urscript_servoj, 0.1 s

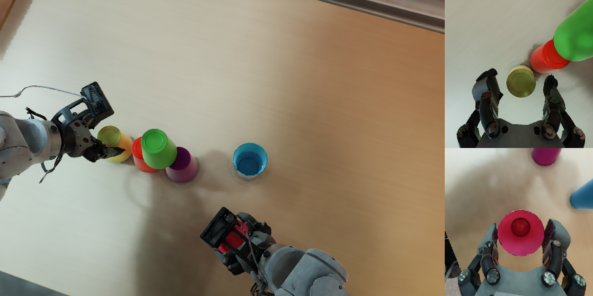R joints -74 -63 43 -112 -64 -18 59, 298 31 82, 21 60 -77, 94 -34 -1, 81. L joints 86 -45 -85 -91 50 -37 -41, 425 347 87, 49 -41 -77, -64 -77 0, 78. Camera 222 25 939, 28 9 -96, 30 -95 0
servoj([-1.2974, -1.1033, 0.7510, -1.9477, -1.1230, -0.3131, 1.0308]) # right
rq_move(83) # right
servoj([1.5041, -0.7934, -1.4915, -1.5837, 0.8756, -0.6428, -0.7111]) # left
rq_move(90) # left

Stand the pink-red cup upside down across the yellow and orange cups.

servoj([-1.3193, -1.0902, 0.8442, -1.9951, -0.9856, -0.2771, 1.0334]) # right
rq_move(169) # right
servoj([1.5061, -0.7466, -1.5586, -1.6441, 0.6360, -0.6197, -0.8548]) # left
rq_move(89) # left
